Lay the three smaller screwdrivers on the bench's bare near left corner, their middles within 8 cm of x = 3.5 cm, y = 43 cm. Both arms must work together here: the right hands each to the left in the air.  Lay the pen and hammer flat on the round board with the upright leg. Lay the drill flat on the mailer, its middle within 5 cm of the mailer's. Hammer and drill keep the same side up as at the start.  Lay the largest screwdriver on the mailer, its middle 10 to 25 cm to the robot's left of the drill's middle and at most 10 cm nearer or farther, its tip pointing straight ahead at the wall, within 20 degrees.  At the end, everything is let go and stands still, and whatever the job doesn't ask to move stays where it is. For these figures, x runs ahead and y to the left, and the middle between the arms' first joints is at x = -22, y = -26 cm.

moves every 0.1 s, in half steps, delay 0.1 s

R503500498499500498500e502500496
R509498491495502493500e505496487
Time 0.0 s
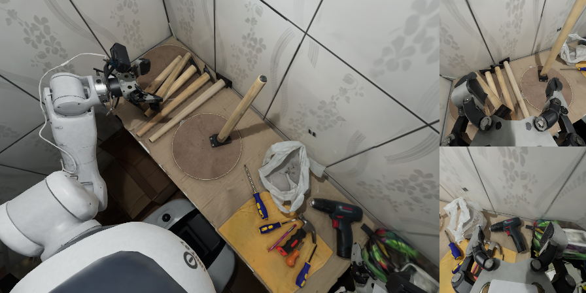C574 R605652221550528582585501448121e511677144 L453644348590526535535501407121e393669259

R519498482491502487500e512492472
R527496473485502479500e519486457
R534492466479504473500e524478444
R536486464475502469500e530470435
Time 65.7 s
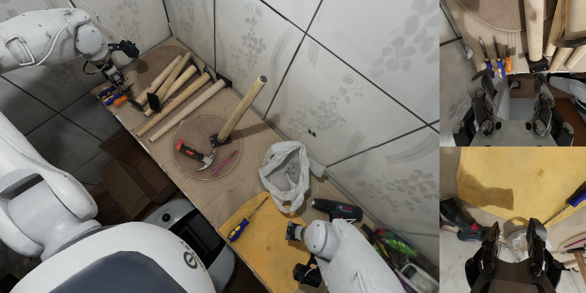C574 R565690229501600496404502528059e553564184 L404680368500600501568501427079e383575304

R634498505503482505500
R635500507503484505500
R633504508504484502500
R631508508504486502500
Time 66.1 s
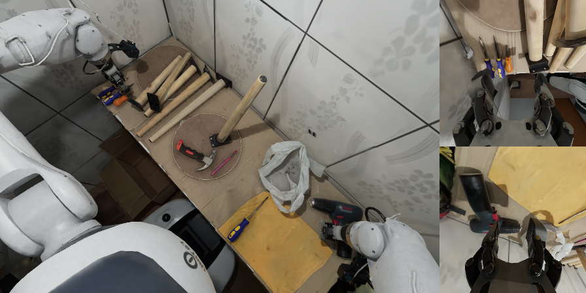C574 R591689231498600499401498512059e560572183 L404680368500600501568501427079e383575304

R600514505503492500500e531568505
R571520503502496499500e523560505
R530514504
R512508499
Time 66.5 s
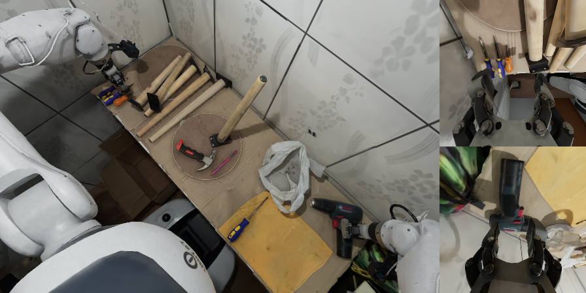C574 R609690232497600501400497506059e565583184 L404680368500600501568501427079e383575304

hold
hold
hold
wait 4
R500518503500500500532
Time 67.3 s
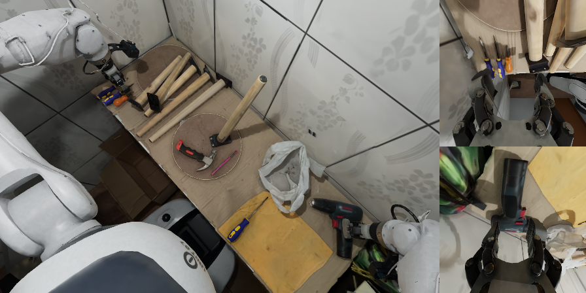C574 R610691232497600501400497506059e565585184 L404680368500600501568501427079e383575304

R500536503500502500532
R497554502500502500521
R497562502
R496556501
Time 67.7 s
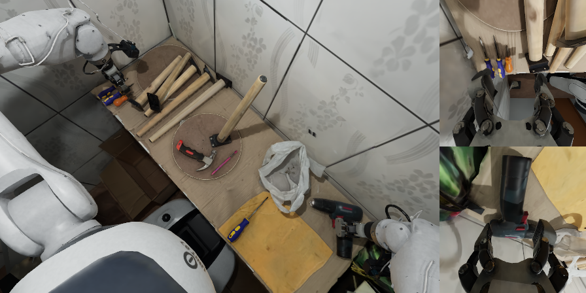C574 R610699232497600501400497507091e566589186 L404680368500600501568501427079e383575304

R496546501
R498532504
R498526501
R500520503
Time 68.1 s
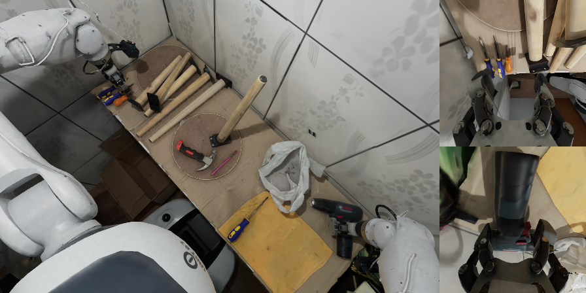C574 R609707232497600501400497507091e567595188 L404680368500600501568501427079e383575304

R500518503
R500510503
R500504503
hold
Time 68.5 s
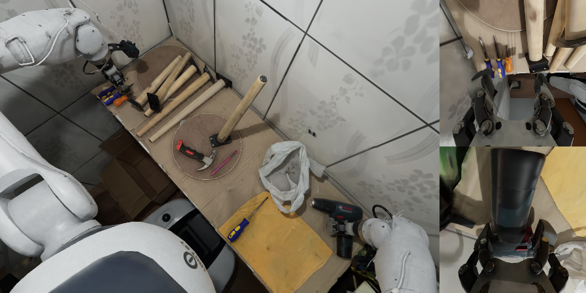C574 R609710232497600501400497507091e567597189 L404680368500600501568501427079e383575304

hold
R500500503500500500460
R500500503500500500460
R500500500500500500460
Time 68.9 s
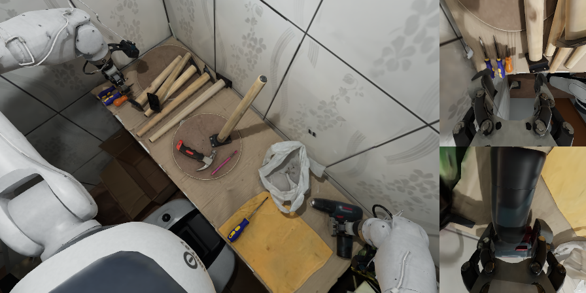C574 R609710232496600501400496507075e567597189 L404680368500600501568501427079e383575304

R502500499500500500460
R503500500500500500460
R503500500500500500460
R502490499
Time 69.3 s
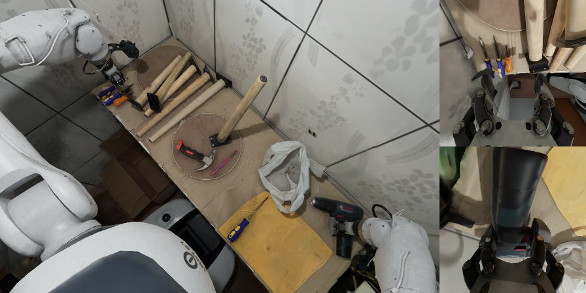C574 R609710232496600501400496506072e567597189 L404680368500600501568501427079e383575304

R502480499
R503470500
R506460505
R506470508
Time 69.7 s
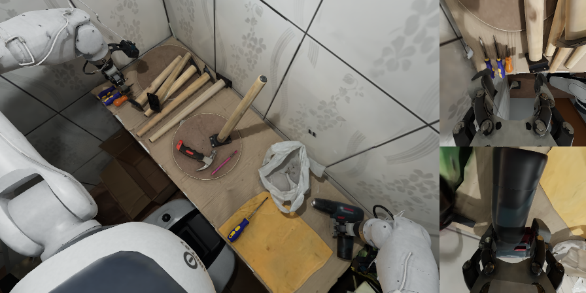C574 R609707231496600500400496507072e567596188 L404680368500600501568501427079e383575304

R505482507
R503490505
R503490505
R503490505
R503490505
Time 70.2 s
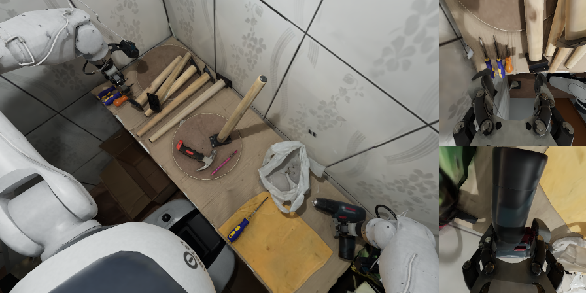C574 R609705232496600500400496507072e566594188 L404680368500600501568501427079e383575304

R503494505
R502496503
hold
hold
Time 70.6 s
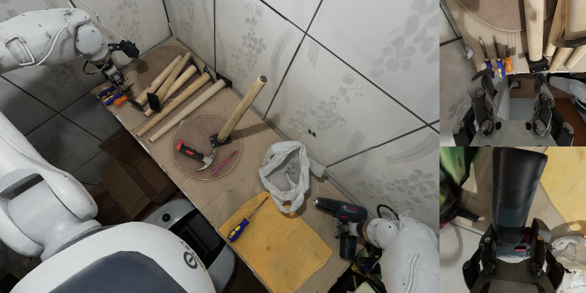C574 R609705232496600501400496507072e566593187 L404680368500600501568501427079e383575304

hold
R488490496
R474482491
R456476480
R442476470
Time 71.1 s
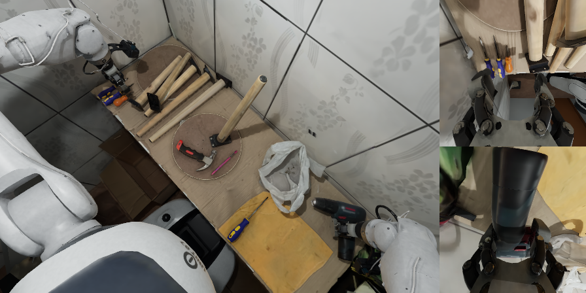C574 R606702231496600501400496507072e566589186 L404680368500600501568501427079e383575304

R426482465500496500490
R417490463
R412498462498496501490
R410502463498494501490
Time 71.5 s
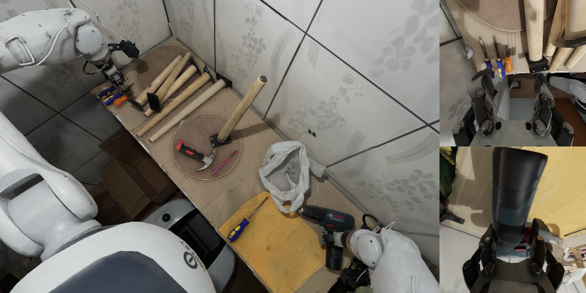C574 R591700225497600501400497506072e564578180 L404680368500600501568501427079e383575304

R408506470498492501490
R406508471498494501490
R406510478500492503490e494484487
R405510484500492503490e495490493
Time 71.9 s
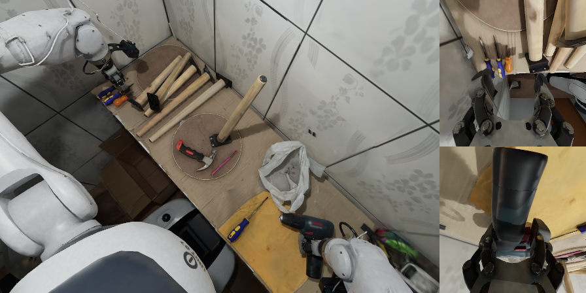C574 R574701219497600500400497502072e562572177 L404680368500600501568501427079e383575304

R413514495501494502490
R423518499500494500490
R448524500
R463530497
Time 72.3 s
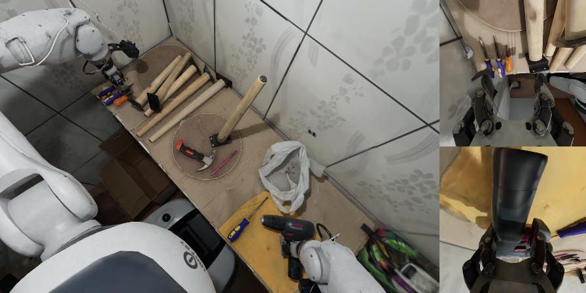C574 R559703219497600501400498498072e561571178 L404680368500600501568501427079e383575304

R483530497
R488528496
R495518496
R496508498
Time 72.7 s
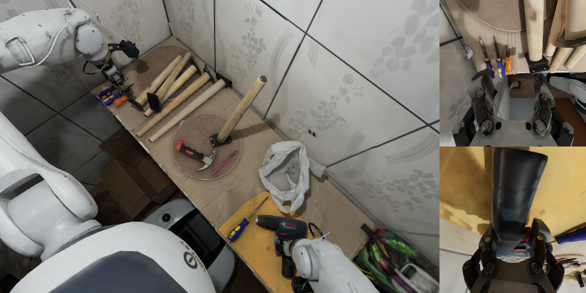C574 R557708219497600501400497498072e562574181 L404680368500600501568501427079e383575304

R496504498
R496502498
R495502496
R496502498
R496502498
R496502498
hold
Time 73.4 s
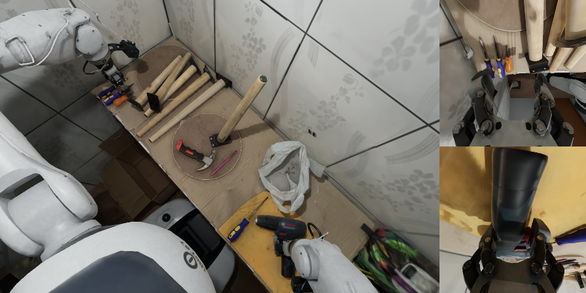C574 R556708218497600501400497498072e562575181 L404680368500600501568501427079e383575304

hold
hold
hold
R500500500500498500520
R500500500500498500520
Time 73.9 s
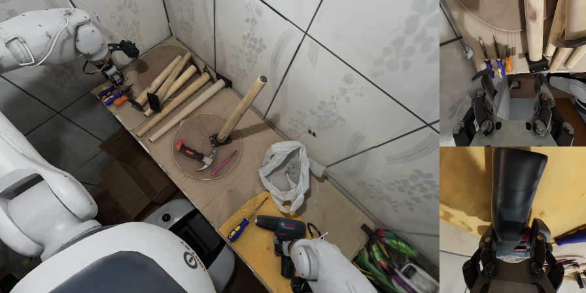C574 R556709218497600501400497497072e562575181 L404680368500600501568501427079e383575304

R500500500500500500518
hold
hold
hold
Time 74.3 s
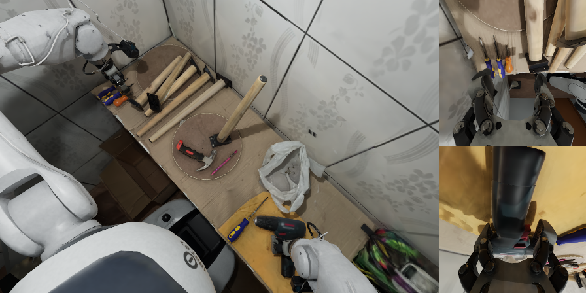C574 R556708219497600501400497497091e562574181 L404680368500600501568501427079e383575304

hold
R500488497
R500474497
R498454497
R497442495
R493418493
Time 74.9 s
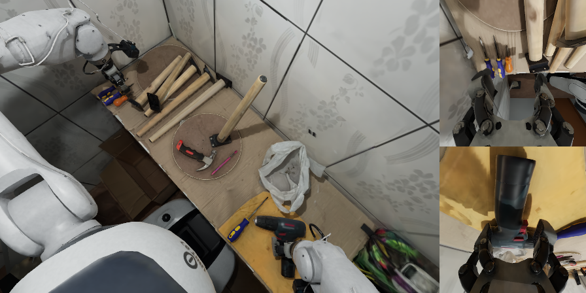C574 R556702218497600500400497497091e560570178 L404680368500600501568501427079e383575304

R489400491500500497500
R491410494
R492430499
R496462501
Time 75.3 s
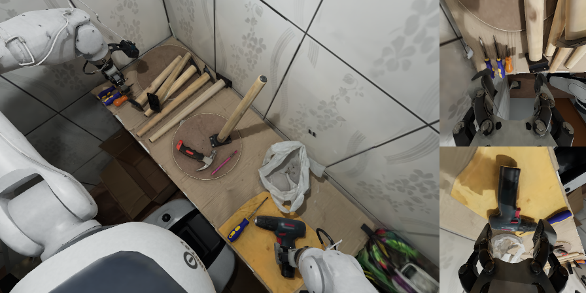C574 R554686216498600500400498497091e554559169 L404680368500600501568501427079e383575304

R498486501
hold
hold
hold
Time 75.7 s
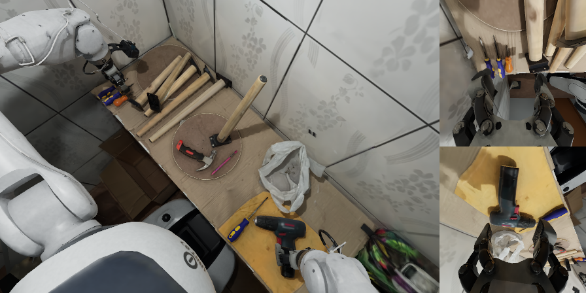C574 R553683216498600500400498497091e552556167 L404680368500600501568501427079e383575304

hold
hold
hold
hold
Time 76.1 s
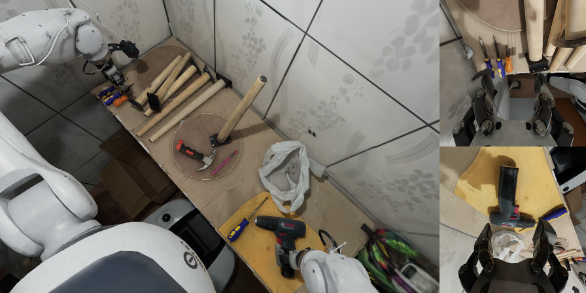C574 R553682216498600500400498497091e552556167 L404680368500600501568501427079e383575304

hold
hold
hold
hold
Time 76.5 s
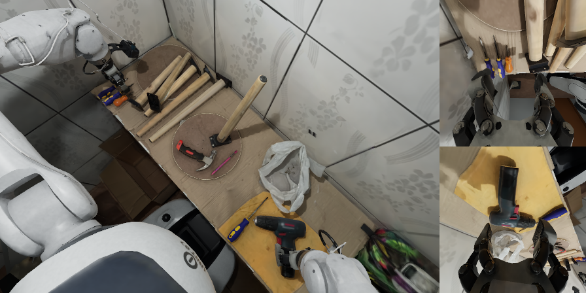C574 R553682216498600500400498497091e552556167 L404680368500600501568501427079e383575304

hold
hold
hold
hold
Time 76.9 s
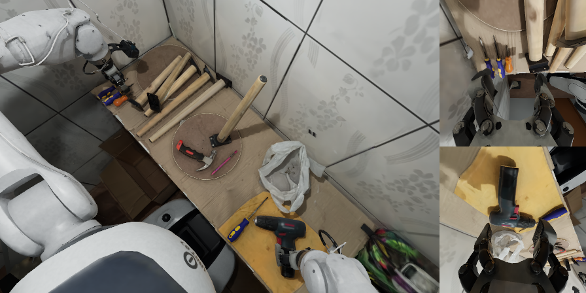C574 R553682216498600500400498497091e552556167 L404680368500600501568501427079e383575304

done
